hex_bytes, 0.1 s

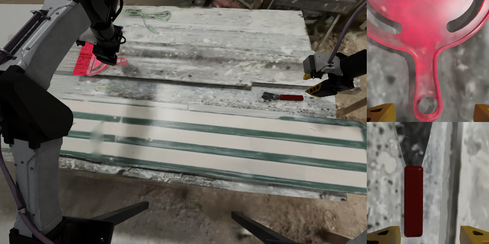R 367 436 294, -41 90 14, 5 -13 99, 39. L -272 425 443, -31 88 36, 18 -32 93, 50. Camera 513, -4 93 37, 100 5 0

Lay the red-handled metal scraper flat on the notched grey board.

7E67E48A181680180F97F7DE7D78A083C80580E782
